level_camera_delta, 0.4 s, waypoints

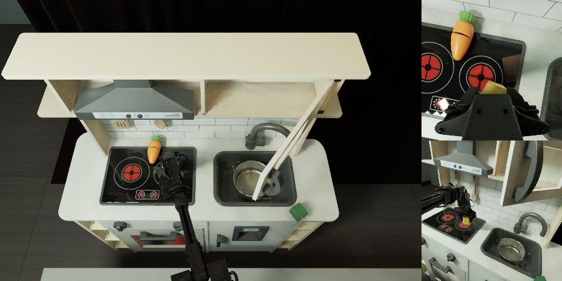R -103 773 356, -6 93 35, 98 0 18, 38. Camera 837, 0 86 51, 100 0 0

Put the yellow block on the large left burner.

R418507508499499500493
